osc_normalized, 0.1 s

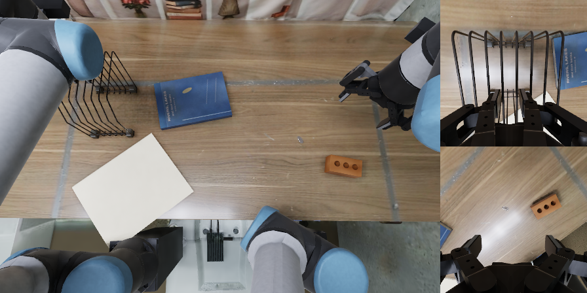R 333 -305 302, 0 0 -100, -69 -73 0, 85. L 483 335 221, 0 0 -100, -1 -100 0, 26. Camera 147 -4 756, 26 -1 -97, -4 -100 0

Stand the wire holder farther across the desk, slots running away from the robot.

[0.000, 0.000, 0.000, 0.000, 0.000, 0.000, -1.00, -0.028, 0.008, 0.068, -0.082, -0.019, 0.021, 0.14]
